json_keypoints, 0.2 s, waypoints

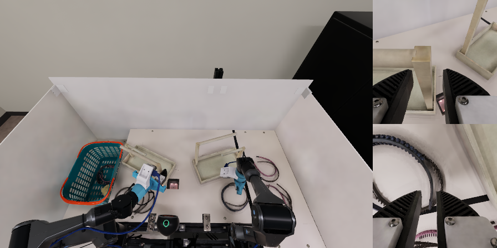R 224 -328 52, -3 -12 -99, 97 -25 0, 19. L 242 90 198, 77 -38 -51, -45 -90 0, 38. Camera -61 -38 923, 64 0 -77, 1 -100 1
{"right": {"points": [228.3, -313.6, 171.5, 205.5, -323.3, 52.5, 243.1, -332.9, 52.4]}, "left": {"points": [149.8, 135.8, 258.8, 229.4, 63.7, 197.9, 255.4, 115.9, 197.9]}}

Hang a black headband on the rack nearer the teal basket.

{"right": {"points": [229.2, -314.8, 163.6, 206.4, -324.7, 44.7, 243.1, -334.2, 44.4]}, "left": {"points": [149.7, 135.9, 258.8, 229.7, 64.4, 198.0, 255.0, 115.4, 198.0]}}
